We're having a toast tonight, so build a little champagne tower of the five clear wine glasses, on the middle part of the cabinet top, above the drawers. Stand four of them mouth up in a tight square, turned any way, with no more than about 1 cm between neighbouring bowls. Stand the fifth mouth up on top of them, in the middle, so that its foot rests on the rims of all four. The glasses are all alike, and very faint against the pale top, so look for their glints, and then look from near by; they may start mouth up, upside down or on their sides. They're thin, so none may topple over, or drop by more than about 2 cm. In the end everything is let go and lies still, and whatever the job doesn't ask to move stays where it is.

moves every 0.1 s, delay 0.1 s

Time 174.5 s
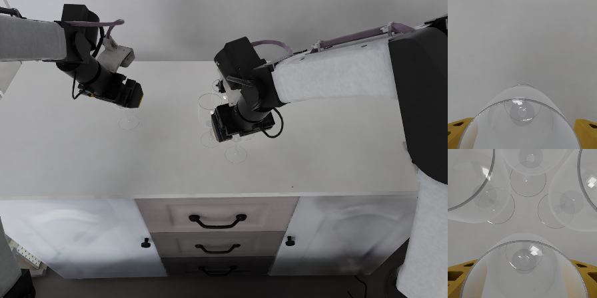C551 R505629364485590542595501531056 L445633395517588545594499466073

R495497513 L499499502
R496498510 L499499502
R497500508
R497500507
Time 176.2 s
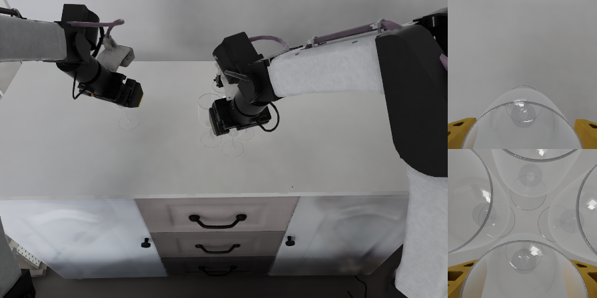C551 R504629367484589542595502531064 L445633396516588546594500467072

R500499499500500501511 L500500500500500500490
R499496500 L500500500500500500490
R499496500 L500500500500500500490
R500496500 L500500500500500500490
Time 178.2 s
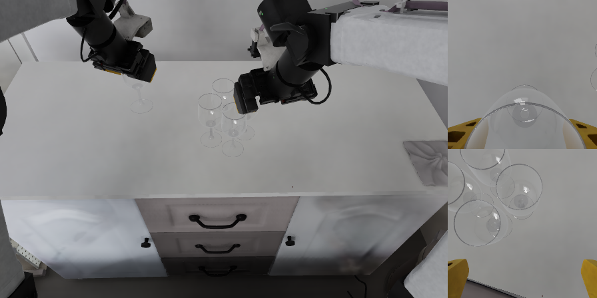C551 R523606363484589542596503528085 L460609391517590539593499464057

R522482498501496500500 L519449503508500499500
R524483497500496499500 L519449500506499499500
R532478498500496499500 L523443501506499499500
R521478501502496500500 L519457504506500498500
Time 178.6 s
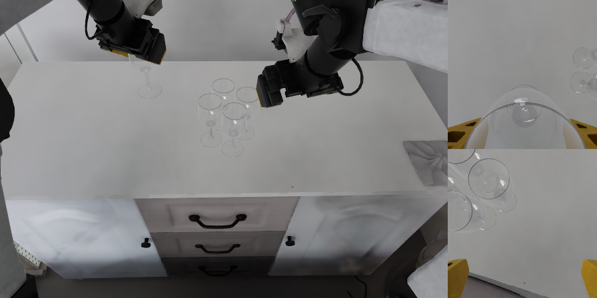C551 R534602362485590540596503528085 L468594390518589543593500463057

R520474502504496501500 L521468503505500499500
R523474501503496501500 L524474500
R532473501502496501500 L530470499503500499500
R534469502503496501500 L536469498506500497500
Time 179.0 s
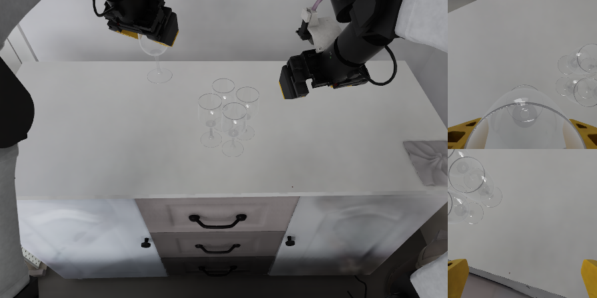C551 R543597362485590540596504527085 L475588390518589542592500462057

R532469502503495500500 L537472497507499497500
R530470501503495500500 L537476495506499497500
R517477501503495500500 L538483495506499497500
R505486501503495501500 L539488495506499497500
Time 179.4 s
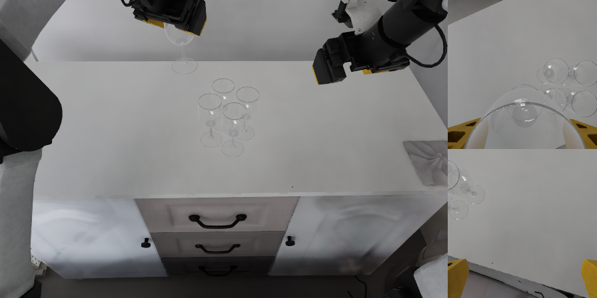C551 R555589363485590541596504527085 L489583387521586546592499460057

R496492500502495501500 L540489495506498497500
R496494499502496501500 L527491498505498498500
R497494499501497500500 L526495499503498499500
R498494499 L524497500503498499500
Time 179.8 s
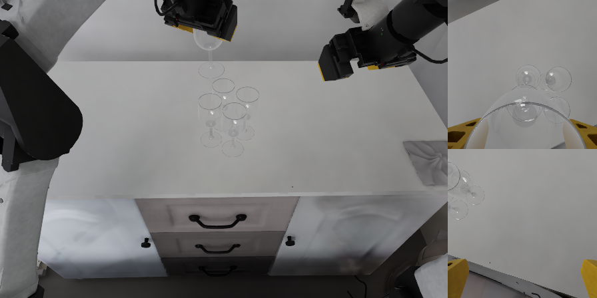C551 R555589363483590541595504530085 L501583385523585548591498459057

R499494499 L524499500502498500500
R499495500 L517498498
R499497500 L509500500500498501500
R499498500 L502501501499498502500
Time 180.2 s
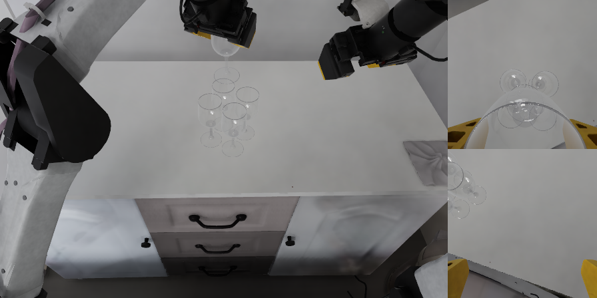C551 R554588363483589542595504531085 L508587384522586546591499459057

L501503503500498501500
L503504503500499501500
L502500500
L502501500
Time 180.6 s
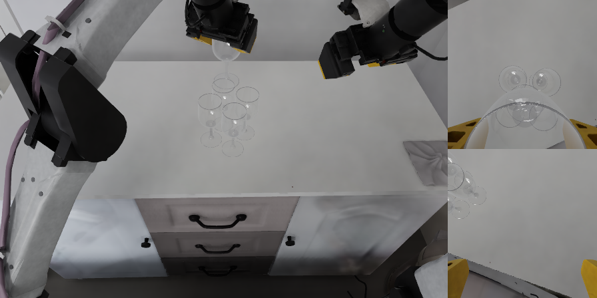C551 R554587363483589542595504531085 L508591385519588544592500460057

L501500500
L498499497
L497487496503500499500
L497475496505500497500
